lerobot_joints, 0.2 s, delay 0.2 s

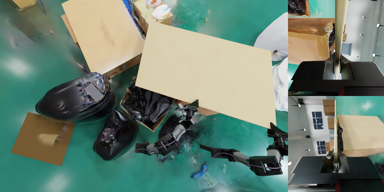R joints -73 83 41 26 -67 73, 254 -577 683, 99 -8 -11, -11 -2 -99, 10. L joints -51 109 61 39 -41 -99, 405 -35 658, 98 -17 -12, 13 3 99, 10. Camera 172 360 1719, 23 2 -97, 6 -100 -1
{"right_j1.pos": -73.1, "right_j2.pos": 83.5, "right_j3.pos": 41.1, "right_j4.pos": 25.9, "right_j5.pos": -67.4, "right_j6.pos": 73.5, "right_grip.pos": 11, "left_j1.pos": -51.0, "left_j2.pos": 109.4, "left_j3.pos": 61.0, "left_j4.pos": 39.2, "left_j5.pos": -40.7, "left_j6.pos": -99.1, "left_grip.pos": 12}

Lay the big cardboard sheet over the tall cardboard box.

{"right_j1.pos": -82.3, "right_j2.pos": 101.5, "right_j3.pos": 59.6, "right_j4.pos": 25.7, "right_j5.pos": -73.0, "right_j6.pos": 73.0, "right_grip.pos": 0, "left_j1.pos": -64.5, "left_j2.pos": 124.4, "left_j3.pos": 83.1, "left_j4.pos": 30.7, "left_j5.pos": -59.0, "left_j6.pos": -100.0, "left_grip.pos": 0}
